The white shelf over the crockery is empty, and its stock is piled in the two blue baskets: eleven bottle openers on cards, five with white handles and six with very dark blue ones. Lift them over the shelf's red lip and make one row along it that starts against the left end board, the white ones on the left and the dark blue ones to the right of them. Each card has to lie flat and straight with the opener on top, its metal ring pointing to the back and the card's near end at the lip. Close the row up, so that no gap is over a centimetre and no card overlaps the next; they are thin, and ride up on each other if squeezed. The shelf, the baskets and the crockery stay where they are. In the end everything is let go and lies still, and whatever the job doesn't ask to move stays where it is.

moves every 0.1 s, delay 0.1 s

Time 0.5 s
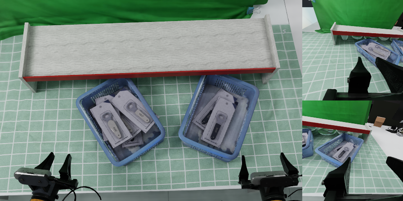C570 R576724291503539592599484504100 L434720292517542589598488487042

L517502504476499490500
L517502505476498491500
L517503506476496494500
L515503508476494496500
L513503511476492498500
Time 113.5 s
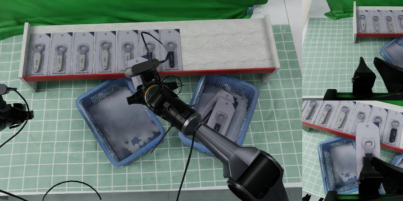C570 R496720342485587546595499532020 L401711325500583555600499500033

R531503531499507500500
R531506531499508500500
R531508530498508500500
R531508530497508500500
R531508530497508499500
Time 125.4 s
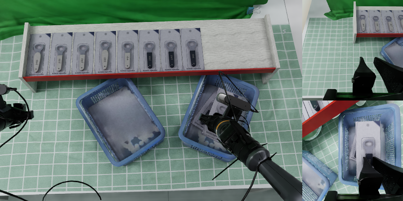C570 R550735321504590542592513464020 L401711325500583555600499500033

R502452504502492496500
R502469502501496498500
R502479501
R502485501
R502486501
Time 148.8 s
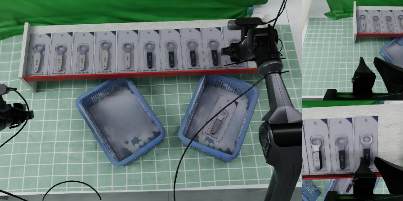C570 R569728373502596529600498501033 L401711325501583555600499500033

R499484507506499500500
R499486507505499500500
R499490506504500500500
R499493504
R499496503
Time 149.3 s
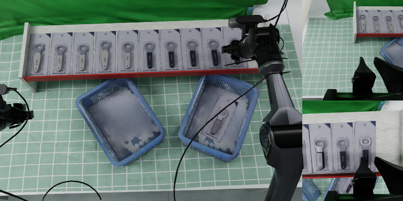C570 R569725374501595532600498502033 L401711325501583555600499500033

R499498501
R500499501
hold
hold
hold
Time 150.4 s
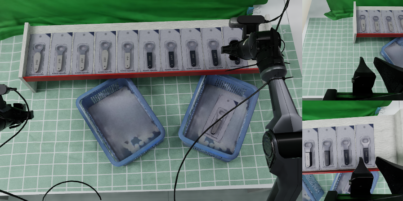C570 R566720370501593537600500499039 L401711325501583555600499500033

R494503472498507499500
R494503472498508499500
R493504467499509499500
R491504459498511499500
R493504469499508499500
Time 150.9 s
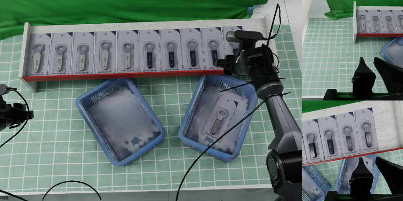C570 R562719356505594535599500487039 L401711325501583555600499500033

R494507469499508499500
R493510465500509499500
R492512460500510499500
R495510471500508499500
R496517476500507499500
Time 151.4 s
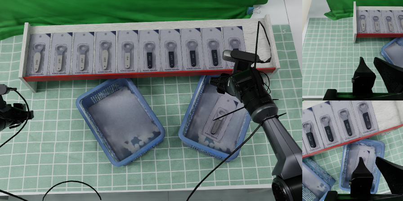C570 R557721342509594534597500474039 L401711325501583555600499500033

R496526476500508499500
R497529476500508499500
R497533477500508499500
R497536479500508499500
R498534481500507499500
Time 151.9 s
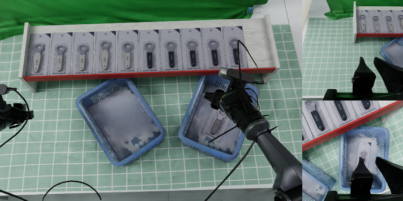C570 R555730332512594533593501464039 L401711325501583555600499500033

R499533483500506499500
R499530484500505498500
R500528486499504498500
R501526487498504498500
R502523489498503498500
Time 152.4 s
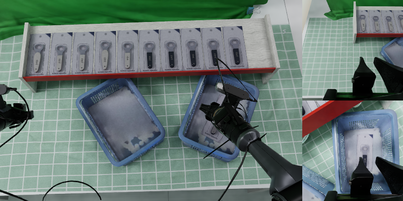C570 R553740326514593534590502456039 L401711325501583555600499500033

R502518491498502498500
R503515492498501498500
R503515492498501498500
R503516491498501497500
R503516491498501497500
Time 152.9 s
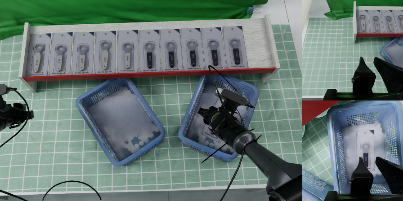C570 R552744324515593534588503453039 L401711325501583555600499500033

R504516491497501497500
R504514492497500497500
R505512493497500497500
R505510493498500497500
R505509494498500498500
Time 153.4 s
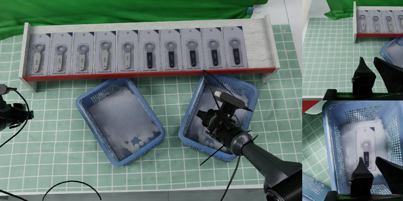C570 R552747323516593533587503451039 L401711325501583555600499500033

R505508494498499498500
R505507494497499497500
R505507494497499497500
R505506495498499497500
R504504497
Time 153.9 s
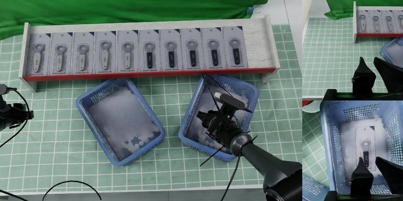C570 R552748322516593533587502451039 L401711325501583555600499500033

R502502498
hold
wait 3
R500508502
R500515505
R500518504
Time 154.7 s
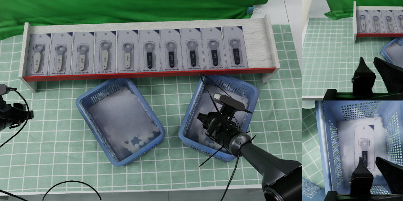C570 R553750322518593532588499452039 L401711325501583555600499500033

R499517504
R499514503
R499513502
R499508502
R500504502
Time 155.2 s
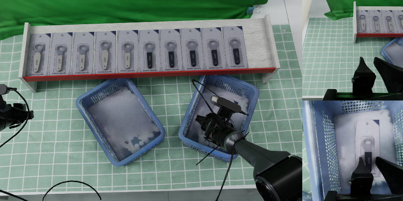C570 R553757323518593532588499453039 L401711325501583555600499500033

R500503500500500501495
R500503500500500501495
R500504499499500501491
R501503499499500500491
R501503499499500500491
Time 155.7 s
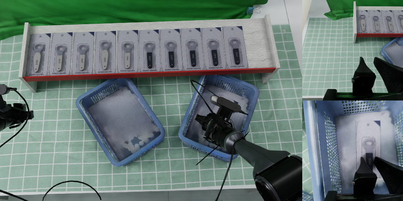C570 R552757323518593533588500453030 L401711325501583555600499500033

R500503499499501501491
R500495499499501501491
R499487499499500501491
R500475500500500501491
R501464503501501501495
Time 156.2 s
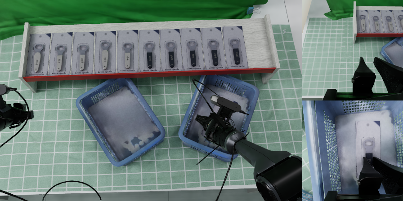C570 R552756322517593532589499454020 L401711325501583555600499500033

R501455507502501500495
R501453507502501500495
R501450506503501500505
R502447504504501499500
R501442503506501498500
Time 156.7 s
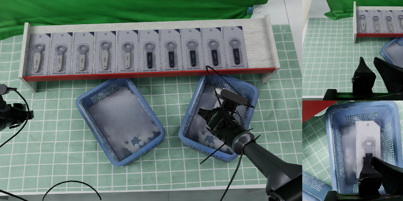C570 R553741324518593533588499453020 L401711325501583555600499500033

R500439502508500497500
R499449501508500497500
R500459501507500497500
R501473502505500498500
R501482503503500500500
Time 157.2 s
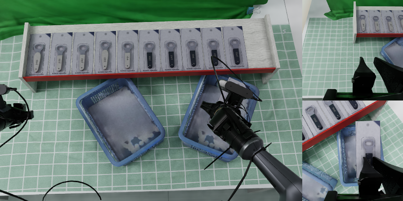C570 R553725324522589539588499453020 L401711325501583555600499500033

R500486503
R499487503
R499488502
R499489502
R500491501
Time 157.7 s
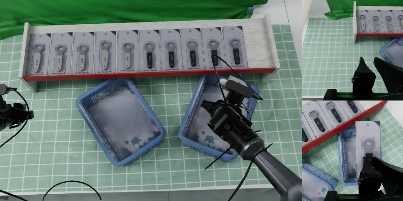C570 R553723325522589540588499453020 L401711325501583555600499500033

R500494500
R500497500
hold
hold
hold
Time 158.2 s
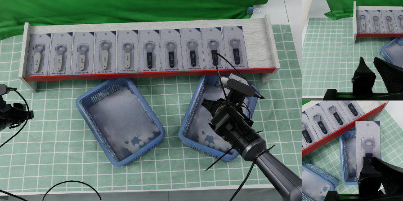C570 R553721325522588541588500453020 L401711325501583555600499500033

R504500508500498500500
R510500515500496500500
R517500526500492499500
R520501534500490499500
R520502539500488500500
R520502540500488500500
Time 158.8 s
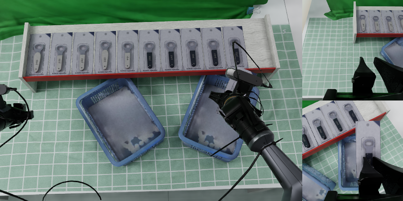C570 R559720333520589542591499459020 L401711325501583555600499500033

R521502540500488500500
R521502540500488500500
R514503530500491500500
R514503531500491500500
R517503534499490500500
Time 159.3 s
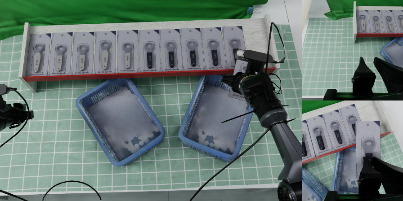C570 R568720347514589543596498473020 L401711325501583555600499500033

R521503540499488500500
R515503530499491500500
R515504529499491501500
R517505531497491501500
R521506536497490500500
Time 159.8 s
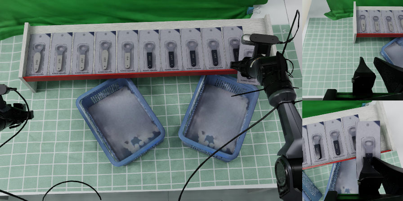C570 R575720360508590543599498486020 L401711325501583555600499500033

R516506526497492500500
R515509523497493500500
R514510521497494501500
R514511521497494501500
R512510518497495501500
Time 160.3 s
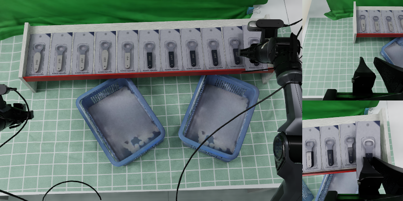C570 R581722371503592540600498497020 L401711325501583555600499500033

R510509514498496500500
R507507510499497500500
R506509507
R505510504499499501500
R505512503
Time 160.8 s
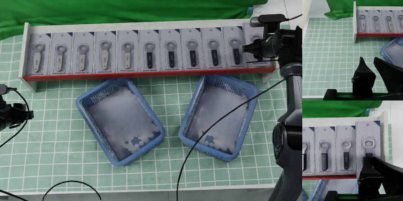C570 R584724376501593538600497503020 L401711325501583555600499500033

R505512503499500501500
R505511503499501501500
R504509504
R503507504
R502504503
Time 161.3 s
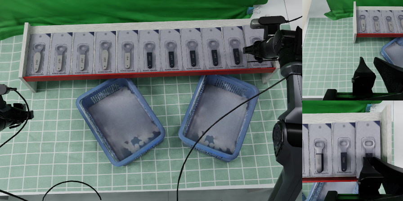C570 R586728376501593536600498504020 L401711325501583555600499500033

R502503503
R502503503
R502503503
R501502503
R501501503
R500500502
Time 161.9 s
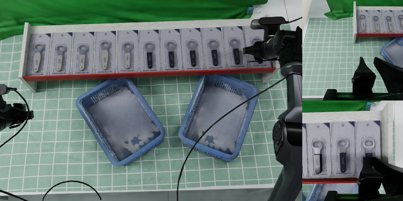C570 R586729376500594535600498503020 L401711325501583555600499500033

hold
hold
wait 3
R500500498
R501500496
R501501496
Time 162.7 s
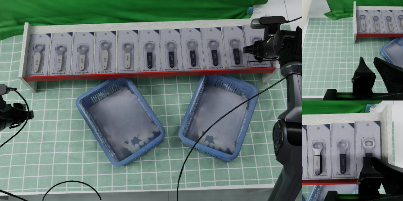C570 R586729377501593536600498503020 L401711325501583555600499500033

R501500497
R501499498
R501500498
R500500499
hold
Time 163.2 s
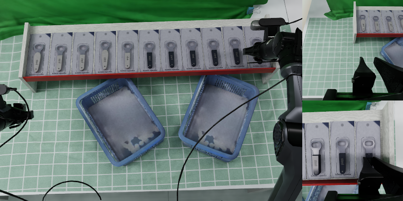C570 R586730376500593536600499503020 L401711325501583555600499500033

hold
hold
R501500498
hold
hold
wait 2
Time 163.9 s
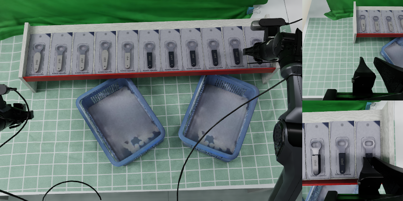C570 R586730376500593537600499502020 L401711325501583555600499500033

hold
R500499499499499500514
R500499500499499500514
R500495500499500500508
R499491500
R499486500
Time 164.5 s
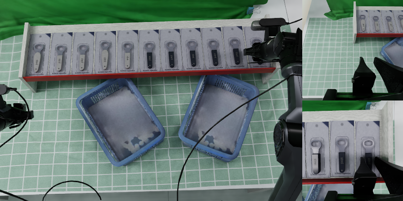C570 R587729376500593536600498503033 L401711325501583555600499500033

R499483500
R500477499501500500500
R500474497503500500500
R502477483503500500528
R504480471502501500528
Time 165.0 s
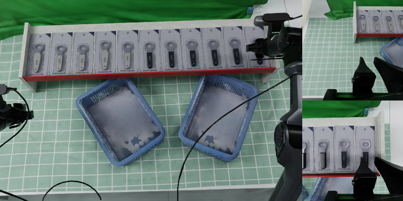C570 R587721375500593537600498503040 L401711325501583555600499500033

R505486465500500500514
R506490464
R505492462
R506493461
R504495474500500500500
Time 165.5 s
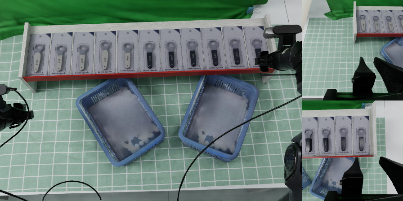C570 R589715359500593537600498503060 L401711325501583555600499500033

R503496477
R503497478
R503497477
R503497481
R502497485
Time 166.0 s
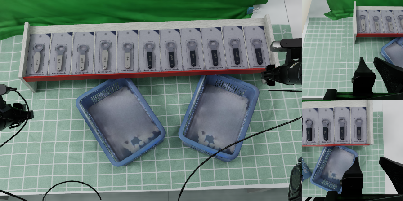C570 R591712348501593537600498503060 L401711325501583555600499500033

R501499489
R501499491500500500500
R501499492
R501500493
R501500492
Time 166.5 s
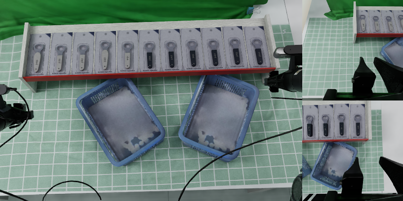C570 R592711343501593537600498503060 L401711325501583555600499500033

R501500492
R500501494
R500501497
R499502499
R499502500
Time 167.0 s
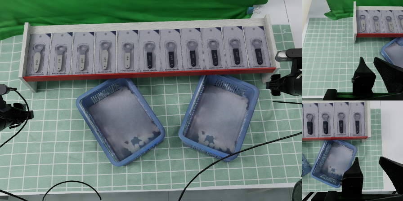C570 R593710340501593537600498503060 L401711325501583555600499500033

R499502500
R499502500
hold
hold
hold
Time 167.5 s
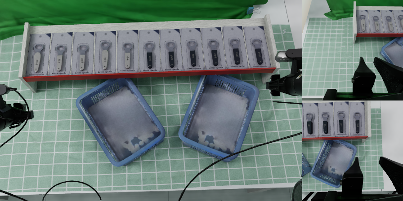C570 R592711340501593537600498503060 L401711325501583555600499500033

hold
hold
hold
hold
hold
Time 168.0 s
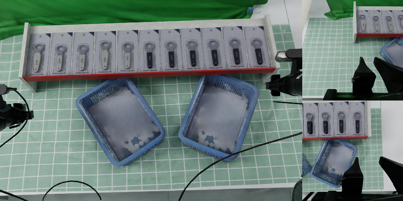C570 R592711340501593537600498503060 L401711325501583555600499500033

hold
hold
hold
hold
hold
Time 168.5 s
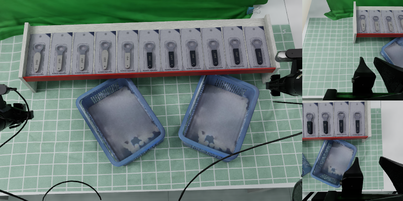C570 R592711340501593537600498503060 L401711325501583555600499500033

done
